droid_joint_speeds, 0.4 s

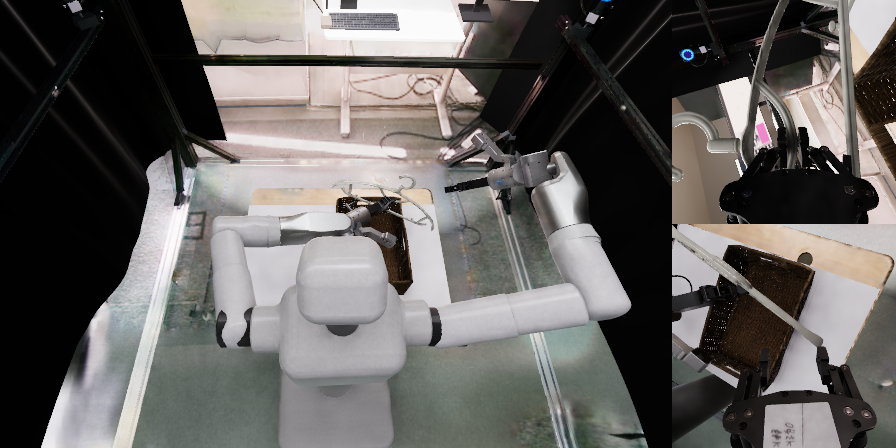R joints -9 116 9 -90 97 56 41, 438 -357 406, 37 46 -81, 42 -86 -29, 45. L joints -74 16 101 -95 21 29 -9, 481 -187 263, 60 -74 -32, -6 35 -93, 11. Camera -178 34 1276, 49 -3 -87, -1 -100 2

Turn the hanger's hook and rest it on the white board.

[-0.11, 0.07, 0.08, 0.19, -0.21, 0.00, 0.38, 0.35, -0.23, -0.33, 0.13, 0.42, 0.21, -0.38, 0.00, 1.00]
